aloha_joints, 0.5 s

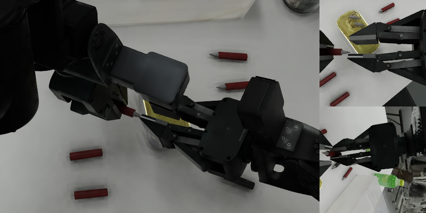R joints -18 -23 47 -79 -17 4 19, 429 25 111, 47 78 -42, 86 -52 0, 18. L joints -52 29 -72 -66 -13 0 -60, 456 79 89, -6 -36 -93, -87 47 -12, 11. Camera 179 175 856, 33 -19 -93, -8 -98 17
[-0.912, 0.501, -1.260, -1.159, -0.233, -0.006, -1.053, 0.10, -0.313, -0.410, 0.828, -1.387, -0.298, 0.069, 0.338, 0.17]

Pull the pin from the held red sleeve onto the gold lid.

[-0.915, 0.498, -1.257, -1.153, -0.232, -0.011, -1.052, 0.00, -0.321, -0.395, 0.833, -1.367, -0.291, 0.064, 0.336, 0.17]
